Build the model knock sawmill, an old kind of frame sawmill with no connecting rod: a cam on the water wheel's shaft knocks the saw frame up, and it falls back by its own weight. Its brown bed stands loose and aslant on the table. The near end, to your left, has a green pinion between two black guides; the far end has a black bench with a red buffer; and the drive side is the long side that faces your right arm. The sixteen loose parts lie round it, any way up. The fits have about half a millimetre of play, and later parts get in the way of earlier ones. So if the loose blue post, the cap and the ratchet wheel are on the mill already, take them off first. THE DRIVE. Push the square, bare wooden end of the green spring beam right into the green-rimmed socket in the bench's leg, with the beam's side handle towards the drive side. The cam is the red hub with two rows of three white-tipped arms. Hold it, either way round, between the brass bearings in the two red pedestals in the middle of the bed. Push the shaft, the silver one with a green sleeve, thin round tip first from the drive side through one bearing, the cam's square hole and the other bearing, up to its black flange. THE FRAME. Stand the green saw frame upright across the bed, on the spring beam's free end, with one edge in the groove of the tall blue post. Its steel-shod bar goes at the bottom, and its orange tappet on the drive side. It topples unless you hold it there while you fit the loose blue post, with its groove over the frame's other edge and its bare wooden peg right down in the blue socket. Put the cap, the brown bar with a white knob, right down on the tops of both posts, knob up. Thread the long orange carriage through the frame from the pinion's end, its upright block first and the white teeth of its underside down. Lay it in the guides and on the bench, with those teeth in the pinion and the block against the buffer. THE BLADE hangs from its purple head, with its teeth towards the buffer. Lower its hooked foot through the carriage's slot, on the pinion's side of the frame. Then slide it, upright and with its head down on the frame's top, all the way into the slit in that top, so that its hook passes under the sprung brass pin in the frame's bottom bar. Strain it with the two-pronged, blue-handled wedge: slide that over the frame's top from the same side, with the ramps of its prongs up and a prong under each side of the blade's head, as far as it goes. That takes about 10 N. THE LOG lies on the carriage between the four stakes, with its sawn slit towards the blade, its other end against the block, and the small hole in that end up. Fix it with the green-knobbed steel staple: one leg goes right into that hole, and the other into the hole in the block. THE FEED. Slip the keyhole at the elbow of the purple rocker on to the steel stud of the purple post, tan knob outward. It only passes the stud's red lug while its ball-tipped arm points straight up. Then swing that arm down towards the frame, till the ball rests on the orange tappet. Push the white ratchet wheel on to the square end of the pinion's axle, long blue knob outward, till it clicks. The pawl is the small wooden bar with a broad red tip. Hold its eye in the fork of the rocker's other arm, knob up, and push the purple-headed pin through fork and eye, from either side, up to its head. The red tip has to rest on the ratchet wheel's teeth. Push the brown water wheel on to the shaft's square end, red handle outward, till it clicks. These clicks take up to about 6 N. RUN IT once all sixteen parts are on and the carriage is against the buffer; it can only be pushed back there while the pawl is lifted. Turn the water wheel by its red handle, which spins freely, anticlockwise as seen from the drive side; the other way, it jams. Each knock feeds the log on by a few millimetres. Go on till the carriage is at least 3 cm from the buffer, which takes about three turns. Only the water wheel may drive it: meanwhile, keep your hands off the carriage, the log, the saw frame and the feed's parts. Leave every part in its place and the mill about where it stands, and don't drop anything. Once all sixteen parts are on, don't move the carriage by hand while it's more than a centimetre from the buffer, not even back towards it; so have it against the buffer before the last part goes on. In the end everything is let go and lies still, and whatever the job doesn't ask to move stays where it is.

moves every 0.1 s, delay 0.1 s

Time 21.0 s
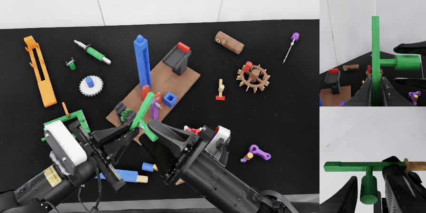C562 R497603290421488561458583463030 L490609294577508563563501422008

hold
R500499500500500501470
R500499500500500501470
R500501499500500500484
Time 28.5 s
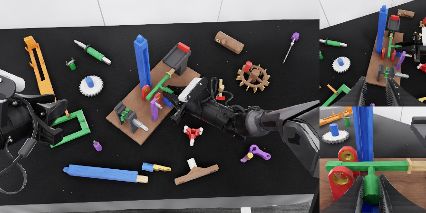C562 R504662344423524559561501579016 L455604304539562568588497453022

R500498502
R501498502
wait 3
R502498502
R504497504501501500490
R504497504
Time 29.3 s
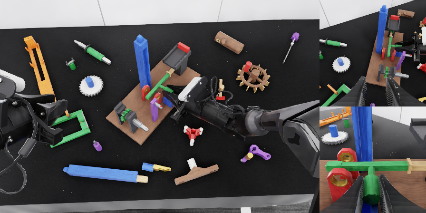C562 R504661344423524560561501579016 L455604304539562568588497453022

R504496504
R503497503
R502498502
R502498501
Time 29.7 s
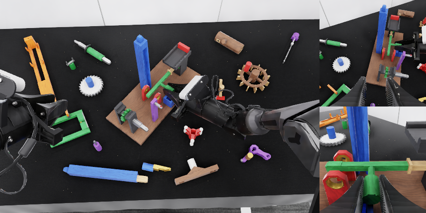C562 R504660345424523560562501578016 L455604304539562568588497453022

R502499500
R502499500
R502499500
hold
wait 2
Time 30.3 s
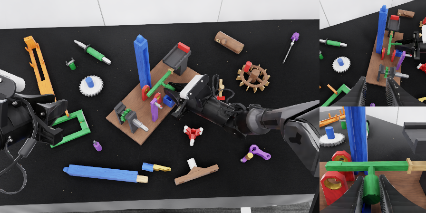C562 R505660346424523561562500578016 L455604304539562568588497453022

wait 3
R501501501
R503501502
R504501503
R503500504
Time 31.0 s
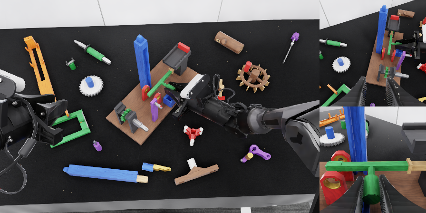C562 R505660346424523560562500578016 L455604304539562568588497453022

R503500505
R504500507
R504500506
R505500508
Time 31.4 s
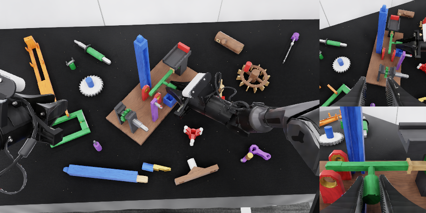C562 R506660347423524559561500579016 L455604304539562568588497453022

R506500509
R506500509
R506500510
R507500511
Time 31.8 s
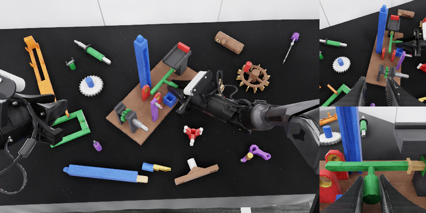C562 R507660348423524559561500579016 L455604304539562568588497453022

R506500510
R506500508501502501490
R507500509
R506500508
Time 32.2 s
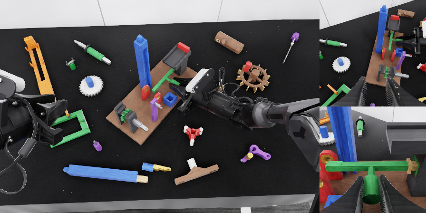C562 R508660350423524560561500579016 L455604304539562568588497453022

R508500509500503502490
R509500509500503502490
R509499509501503502490
R508500508501503502490
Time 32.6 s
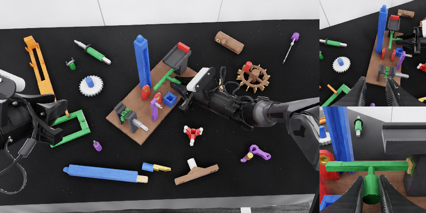C562 R509660351424524560562500579016 L455604304539562568588497453022

R508500508500503501490
R507500507500503501490
R507500507500503501490
R507500507500503501490
R507500507500503501490
R507500507500503501490
R507500507500503501490
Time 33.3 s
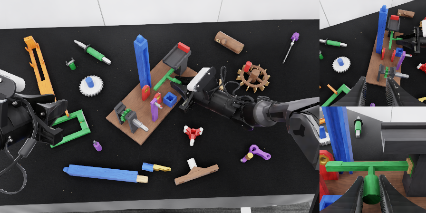C562 R509660351423523560562500579016 L455604304539562568588497453022

R507500506500503501490
R506500506500503501490
R502500502500501500524
R498500498500499500525
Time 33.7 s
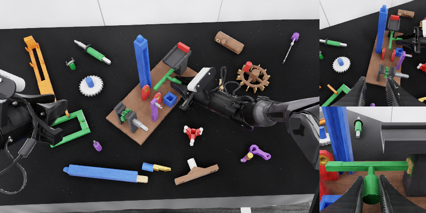C562 R510660351423523560562500579022 L455604304539562568588497453022

R503499493500499500518
R503498484
R510495476500497499500
R516493471500497500500
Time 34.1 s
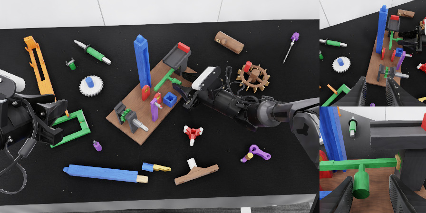C562 R514660351425523562564501577039 L455604304539562568588497453022

R512492475496500497500
R505492479492503495500
R498496483486507493500
R495501483482510492500
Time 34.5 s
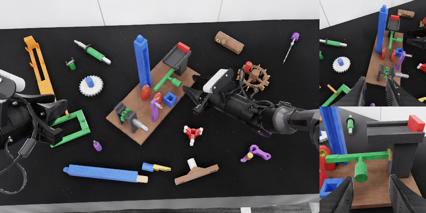C562 R520655346430530565568502573039 L455604304539562568588497453022

R495505481479512492494
R495507479479512493494
R496506477479513495500
R496504476480513496500
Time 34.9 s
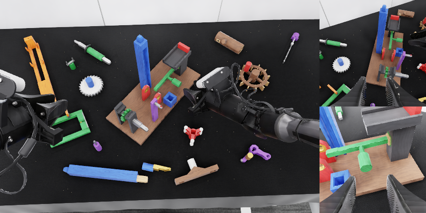C562 R520656342444550566580511560034 L455604304539562568588497453022

R496503473480513496500
R496503470480513496500
R496503467480513496500
R497503466480514496500
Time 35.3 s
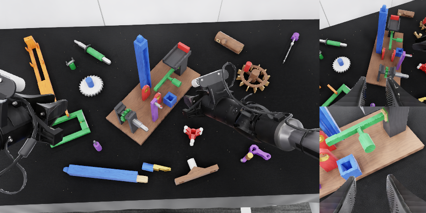C562 R520656336456564563588517544034 L455604304539562568588497453022

R498503465481514496500
R499502464482515495500
R500502463482515494500
R501501462482515494500
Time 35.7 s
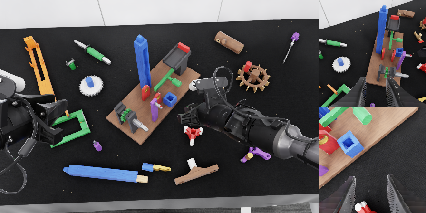C562 R521657326473580554596520519034 L455604304539562568588497453022

R500500462482514492500
R498499462482514491500
R497497463483513490500
R497498464484512489500
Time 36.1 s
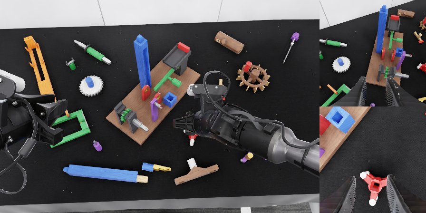C562 R521655316488590541599514498034 L455604304539562568588497453022

R498501473488508491500
R499509478490506491500
R498514482491505491500
R498514485493504492500
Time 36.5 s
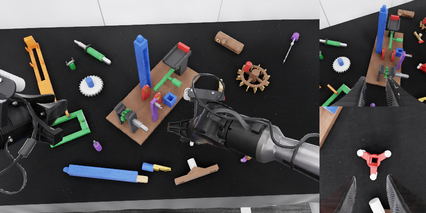C562 R520656310498595531599506487034 L455604304539562568588497453022

R499513489496501494500
R499511493498499496500
R499511496499498497500
R500513496499498497500
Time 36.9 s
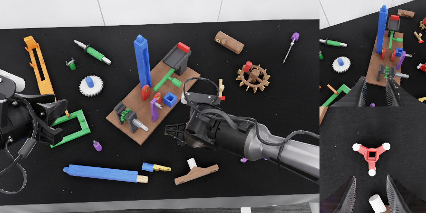C562 R520659309502596528599503483034 L455604304539562568588497453022

R500514496499497497500
R500514497499497497500
R500511497500497497500
R500508497500497498500
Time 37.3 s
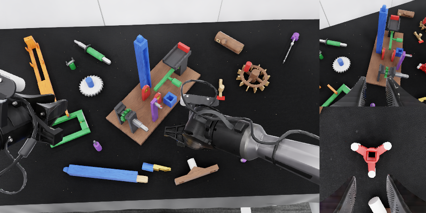C562 R520661309503596527599502483034 L455604304539562568588497453022

R501506496500497498500
R501505496500497497500
R501505496500497497500
R501505496500497497500
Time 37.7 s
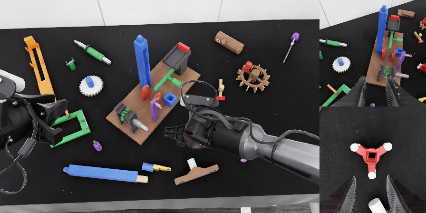C562 R520662309503596527599502483034 L455604304539562568588497453022

R501504497500498497500
R500503497
R500501498
hold
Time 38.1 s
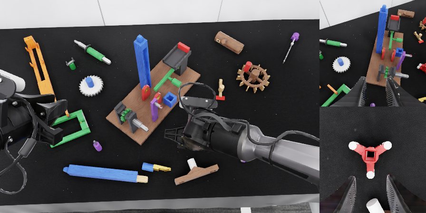C562 R520663309504596528599500485034 L455604304539562568588497453022

hold
hold
R500508502499500501500
R500514504
R499517504498500501500
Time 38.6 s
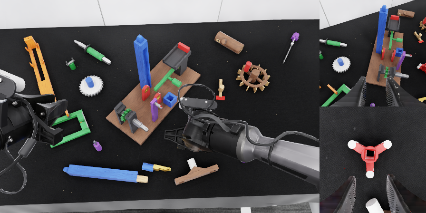C562 R520665308505596527599499485034 L455604304539562568588497453022

R498512504
R498509504
R499508504
R499509504
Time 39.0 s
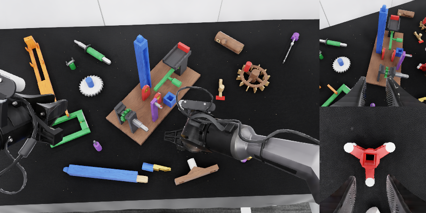C562 R520669309505596526599499485034 L455604304539562568588497453022

R499509504
R499507504
R499506504
R500507504
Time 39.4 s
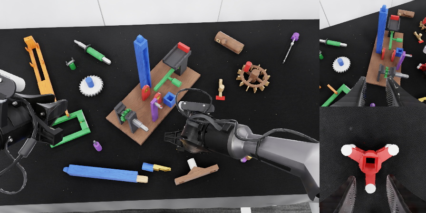C562 R520671310505597525599499485034 L455604304539562568588497453022

R500505504
R500502504
R499500503
R499500503
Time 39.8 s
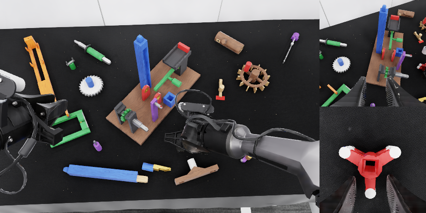C562 R520673310505597525599499485034 L455604304539562568588497453022

R499500503
R500499503
R500499503
hold
hold
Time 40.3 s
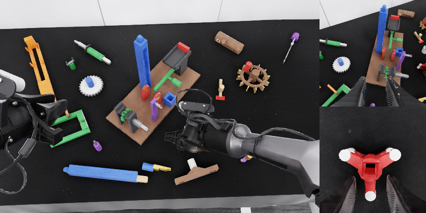C562 R520673311504597525599500485034 L455604304539562568588497453022

hold
R499499500500500501466
R500499500500500500466
R500500500500500500482
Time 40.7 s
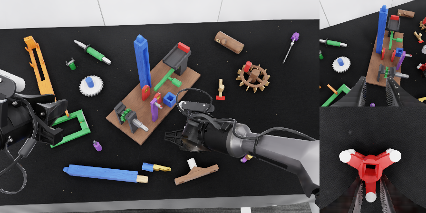C562 R520673311504597526599500485009 L455604304539562568588497453022

R500500499500500500491
R500500499500500500491
R500500499500500500492
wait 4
R500494500
R500489500
R501481500
R500473500
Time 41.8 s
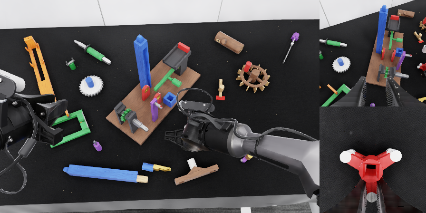C562 R520672311503597526599501485009 L455604304539562568588497453022

R508473493499496500492
R516477485499491500492
R525485477498486499492
R532493472498483499492
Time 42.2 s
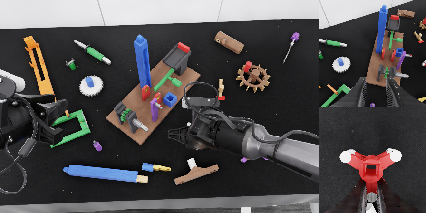C562 R524663308500596527600502493009 L455604304539562568588497453022

R527497477498486499492
R525497477498486499492
R524495476499484500492
R522494478500486501492
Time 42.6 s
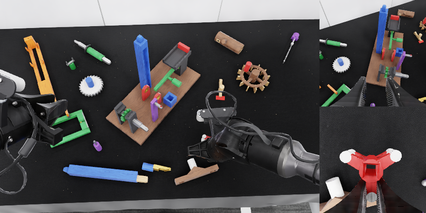C562 R535662299498597524599499511009 L455604304539562568588497453022

R522497475500485501492
R524499473500483501492
R520500477500485501492
R520503475500484501492
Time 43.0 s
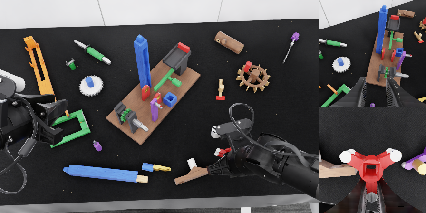C562 R543662290494597523596499528009 L455604304539562568588497453022

R522504472501483501492
R516504478501487501492
R516501478501486501492
R516498477500486500492
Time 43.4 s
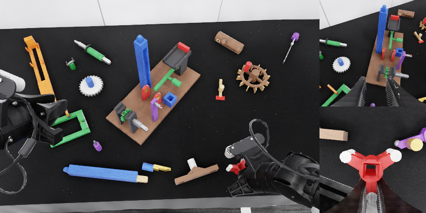C562 R549663283489597524591500542009 L455604304539562568588497453022

R515498479500487500492
R511506483499491499492
R507511488499494500492
R503513492500496500492
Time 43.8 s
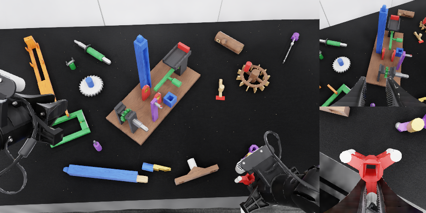C562 R555664277486596523584499554009 L455604304539562568588497453022

R500511495501496501492
R498506499501498502492
R497504501
R497505501
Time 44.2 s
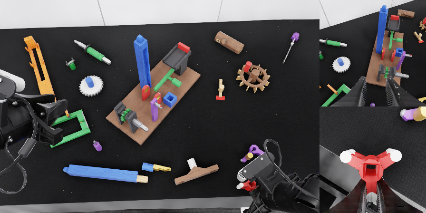C562 R555667275486596523582499557009 L455604304539562568588497453022

R497506501
R497507501
R497508501
R497506501
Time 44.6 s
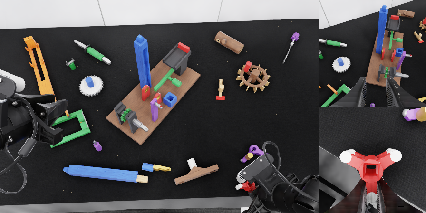C562 R555670275485596523582499557009 L455604304539562568588497453022

R497503501
R498501501
R498500501
hold
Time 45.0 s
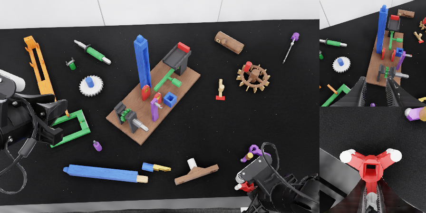C562 R555670275484596524582499557009 L455604304539562568588497453022

hold
hold
hold
hold
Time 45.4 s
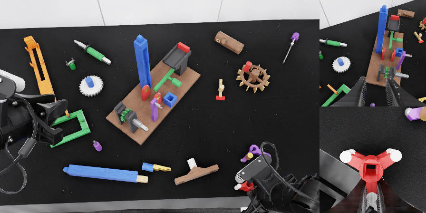C562 R555671276485596523582500557009 L455604304539562568588497453022

R499501500
R500502500
R500504500
R501505499
R501506499
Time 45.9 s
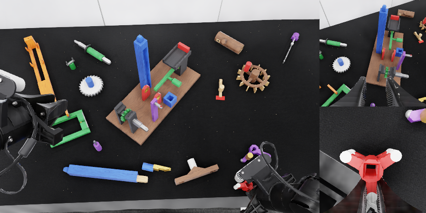C562 R554671276484596524582500557009 L455604304539562568588497453022

R501507499
R501507499
R502507499
R502505499
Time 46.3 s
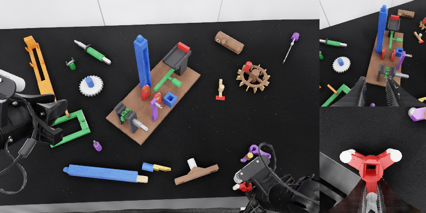C562 R554673276484596523582500557009 L455604304539562568588497453022

R500500500
R500500500500500500492
hold
hold
R501500500500500500525
